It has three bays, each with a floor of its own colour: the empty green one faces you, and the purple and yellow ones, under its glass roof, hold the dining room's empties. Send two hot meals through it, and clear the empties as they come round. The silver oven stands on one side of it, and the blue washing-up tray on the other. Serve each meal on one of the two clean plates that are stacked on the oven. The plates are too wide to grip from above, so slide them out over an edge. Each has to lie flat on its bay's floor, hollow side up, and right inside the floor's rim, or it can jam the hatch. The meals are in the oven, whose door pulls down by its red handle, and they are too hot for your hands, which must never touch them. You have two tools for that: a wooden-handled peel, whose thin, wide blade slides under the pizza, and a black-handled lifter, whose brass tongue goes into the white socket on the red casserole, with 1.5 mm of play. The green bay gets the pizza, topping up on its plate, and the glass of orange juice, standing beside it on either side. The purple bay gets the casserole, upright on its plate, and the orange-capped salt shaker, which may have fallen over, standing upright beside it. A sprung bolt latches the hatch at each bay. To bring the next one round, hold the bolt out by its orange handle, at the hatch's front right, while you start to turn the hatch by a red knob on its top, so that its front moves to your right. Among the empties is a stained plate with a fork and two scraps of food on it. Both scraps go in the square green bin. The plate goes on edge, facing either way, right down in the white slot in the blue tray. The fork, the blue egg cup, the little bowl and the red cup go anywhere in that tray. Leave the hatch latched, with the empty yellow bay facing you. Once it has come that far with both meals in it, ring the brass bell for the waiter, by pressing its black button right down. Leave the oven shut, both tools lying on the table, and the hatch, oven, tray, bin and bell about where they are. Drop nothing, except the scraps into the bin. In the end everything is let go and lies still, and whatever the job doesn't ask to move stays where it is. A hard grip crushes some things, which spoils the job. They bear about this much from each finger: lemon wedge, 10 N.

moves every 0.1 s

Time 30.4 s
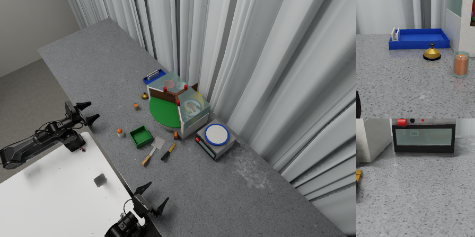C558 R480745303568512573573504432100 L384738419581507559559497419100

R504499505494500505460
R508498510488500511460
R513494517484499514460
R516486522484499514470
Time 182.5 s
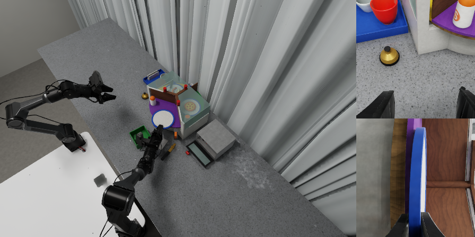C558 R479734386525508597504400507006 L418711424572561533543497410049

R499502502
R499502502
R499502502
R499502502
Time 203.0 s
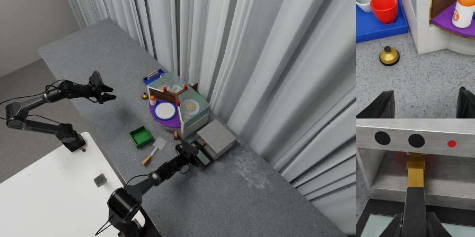C558 R526750357563545563571499430013 L418711424572561533543497410049

R502499501
hold
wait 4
R503498502
R505498504
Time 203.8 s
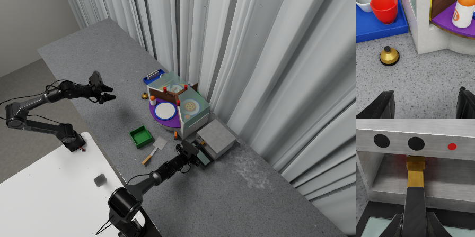C558 R527750358563545563571499430013 L418711424572561533543497410049

R504499503
R505499504
R505499505
R504499504
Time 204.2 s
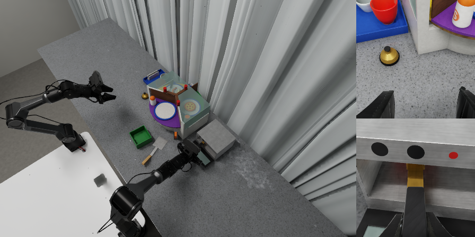C558 R528750359563545563571500430013 L418711424572561533543497410049

R503499502502500498490
R502498501503500497490
R501498500504500495490
R501497500505500494490
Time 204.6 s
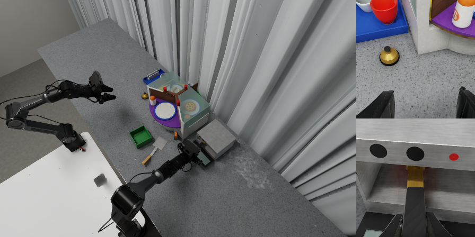C558 R529751360564543564571500430013 L418711424572561533543497410049

R500496500504500495490
R500496500503500496490
R500495501502500497490
R500494501502500497490
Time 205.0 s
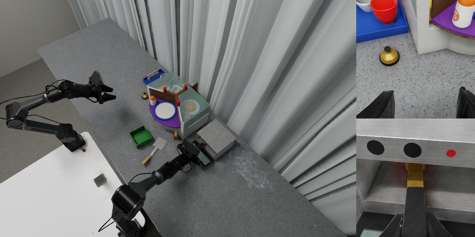C558 R529751359565540565571499429013 L418711424572561533543497410049

R499494501502499497490
R499495501
R499496501
R500495501
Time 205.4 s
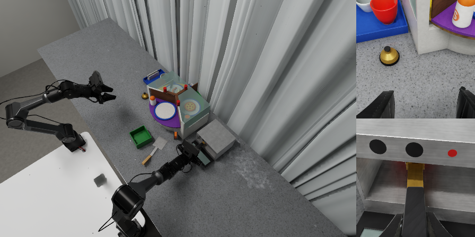C558 R529751359565539565571499430013 L418711424572561533543497410049

R501495501
R501496501
R501496501
R501496501
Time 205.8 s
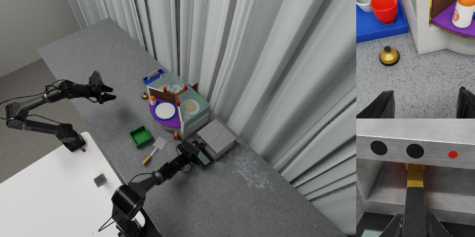C558 R529751359565539565571498430013 L418711424572561533543497410049

R501497500
R500497500
R500498500
R501498500
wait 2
R495500495
R489501489
R484503485500500501490
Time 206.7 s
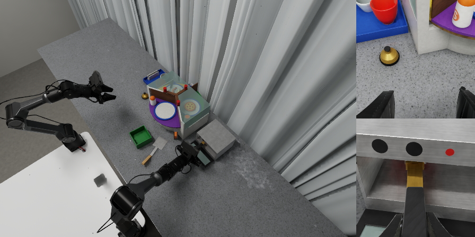C558 R527750357565538566571498430013 L418711424572561533543497410049

R482504483
R480505482
R479506481499500501490
R476507480
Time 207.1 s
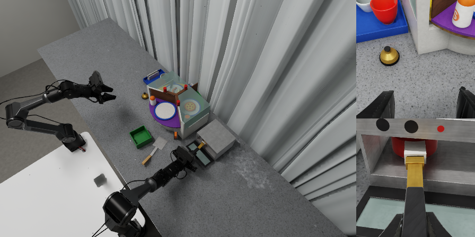C558 R521750351565538565571499430013 L418711424572561533543497410049

R474509478498500502490
R475510477
R478510479497500502490
R481510483497500502490
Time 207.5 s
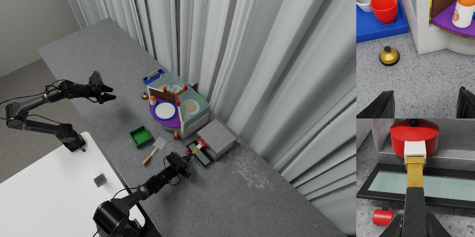C558 R514750344565538565571499430013 L418711424572561533543497410049

R488510490
R490510491498500501490
R490510492
R490509492
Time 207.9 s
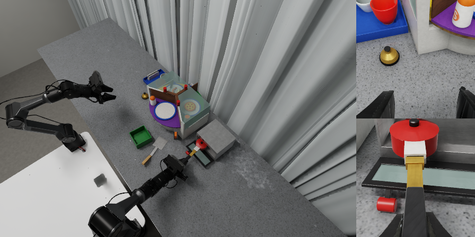C558 R510749340566537566571499429013 L418711424572561533543497410049

R491508493
R492508493
R492510493497500502490
R492512494497500502490
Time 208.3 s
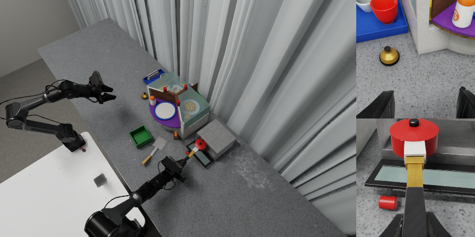C558 R509747338567535566570500429013 L418711424572561533543497410049

R492513495497499502490
R494514497496499502490
R496513499496499502490
R498513501496499502490
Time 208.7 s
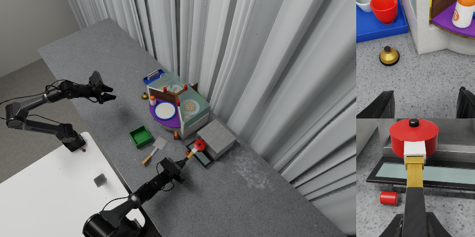C558 R507747337567535566570500429013 L418711424572561533543497410049

R498513501496499502490
R498514500496499502490
R498514501496499503490
R498513501497500502490
R498511500497500502490
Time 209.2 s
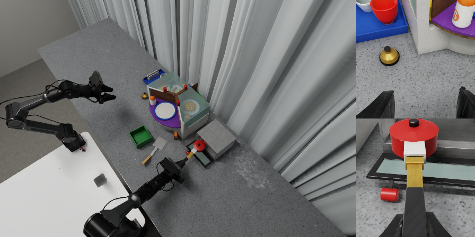C558 R507749337566537566571499429013 L418711424572561533543497410049

R499508500
R500503499
hold
hold
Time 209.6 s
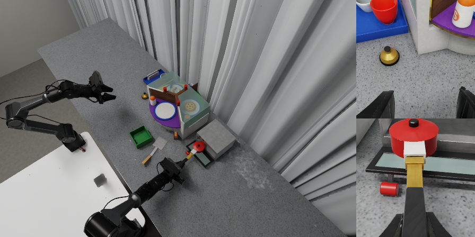C558 R507750337566538565571499429013 L418711424572561533543497410049

hold
hold
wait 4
R490487492500497500490
R481475484500495500490
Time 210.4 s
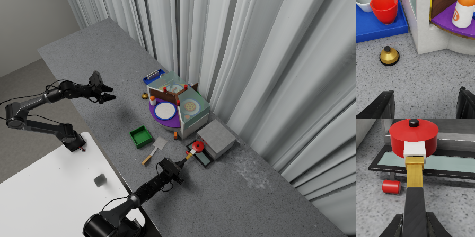C558 R505749336564539566572500430013 L418711424572561533543497410049

R472465480500493500490
R470462479499492500490
R467464486499490500490
R465464493500488501490
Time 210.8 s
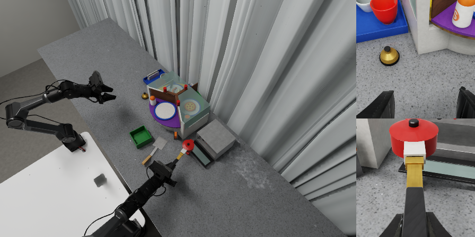C558 R495737331557538573579499439013 L418711424572561533543497410049

R466468506501487501490
R466472516501486501490
R476482516501489501490
R479487523501490501490
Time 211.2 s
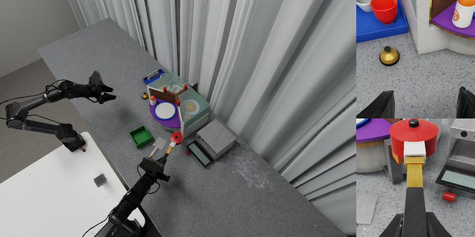C558 R485728335546537581587499451013 L418711424572561533543497410049

R480489530502490500490
R483490529502491501490
R486492534502492500490
R488492538503493500490
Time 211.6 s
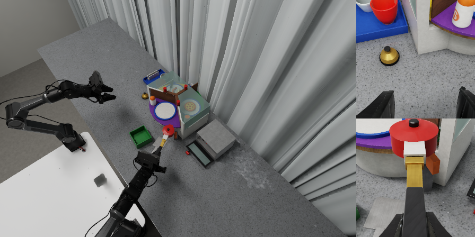C558 R479727344536537585592499462013 L418711424572561533543497410049

R492492536503495500490
R493493538504496501490
R495494542504496501490
R496494538505497500490
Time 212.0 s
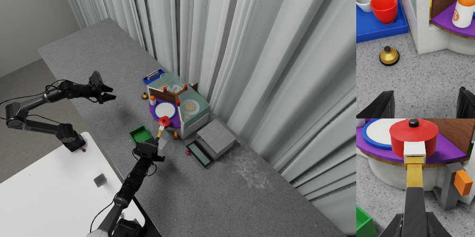C558 R476727356530537588595498468013 L418711424572561533543497410049

R498493539505498501490
R500493540506498500490
R501491536505499499490
R502492532506499499490
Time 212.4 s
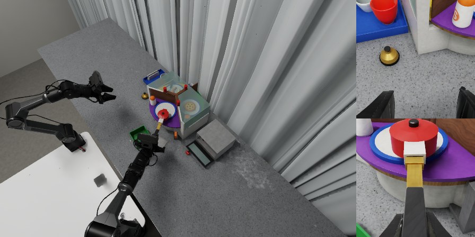C558 R476729368528536589595499470013 L418711424572561533543497410049

R504493527505499499490
R504492523506500500490
R504492519506500500490
R504491515506500499490
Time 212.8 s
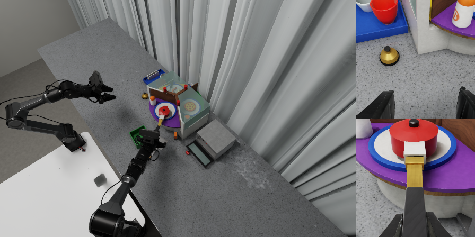C558 R477733374527536589596499471013 L418711424572561533543497410049

R504490513506500499490
R503488511506501499490
R503489508506501499490
R502491505505501499490
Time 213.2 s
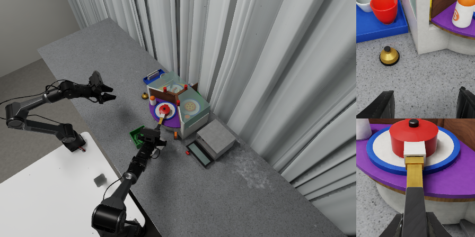C558 R477734377528535590596499471013 L418711424572561533543497410049

R502493503505501500490
R501493501504500500490
R501493500501500500490
R501493500499500501490
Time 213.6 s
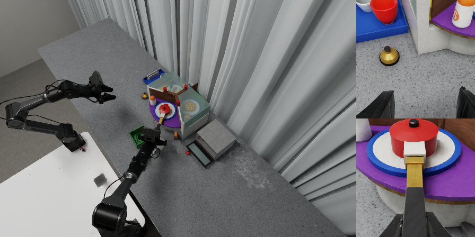C558 R477734378527534590596500471013 L418711424572561533543497410049

R501493500496500501490
R501494499495499501490
R501495498494499502490
R502497497494500502490
